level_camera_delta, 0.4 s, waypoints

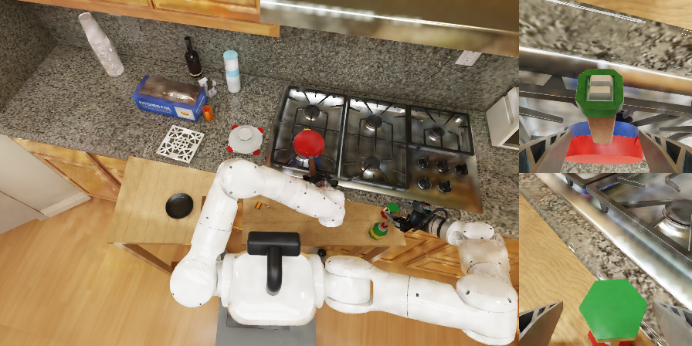R 502 1043 393, -49 63 60, 78 0 63, 67. L 206 1023 539, -3 67 74, -100 0 -4, 49. Camera 1102, -1 88 47, 100 1 0

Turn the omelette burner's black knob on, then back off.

R532460475495507499492 L500500500500500500501
